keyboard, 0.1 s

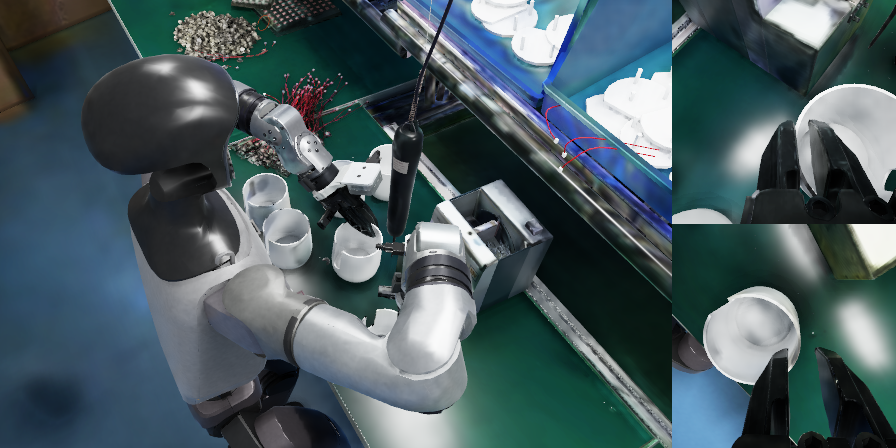R 106 710 379, 2 99 14, 99 0 -11, 17. L 58 741 568, 64 69 -34, -46 -1 -89, 9. Camera 815, 0 79 62, 100 0 0

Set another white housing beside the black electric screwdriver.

L> f2 x9
